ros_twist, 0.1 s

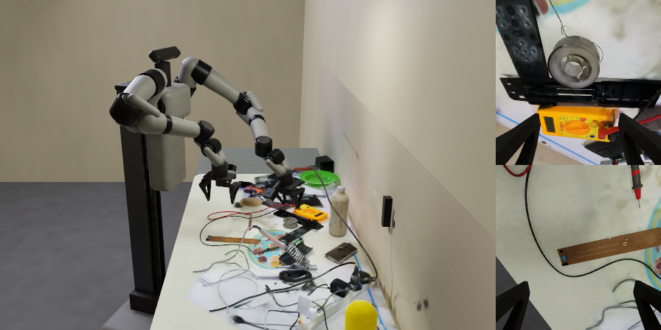R 303 -185 141, 1 -2 -100, 100 1 1, 89. L 513 -12 84, 19 16 -97, -90 42 -11, 68. Camera 938 -1578 827, -34 88 -34, 93 36 0

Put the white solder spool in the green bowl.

right_twist: {linear: {x: 0.000, y: 0.000, z: 0.000}, angular: {x: 0.00, y: 0.00, z: 0.00}}
right_gripper: {position: 0.089}
left_twist: {linear: {x: 0.010, y: -0.035, z: -0.051}, angular: {x: 0.01, y: 0.11, z: -0.05}}
left_gripper: {position: 0.070}
